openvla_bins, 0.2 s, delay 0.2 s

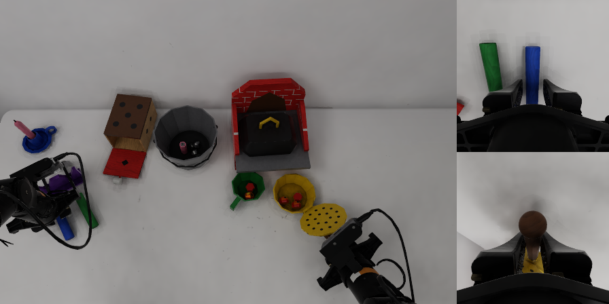R 229 196 727, -7 -25 97, -72 69 12, 17. L -385 144 766, -8 32 94, -85 47 -23, 31. Camera 776, 0 -44 -90

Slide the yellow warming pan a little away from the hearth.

128 132 126 129 130 132 0 128 128 128 128 128 128 80
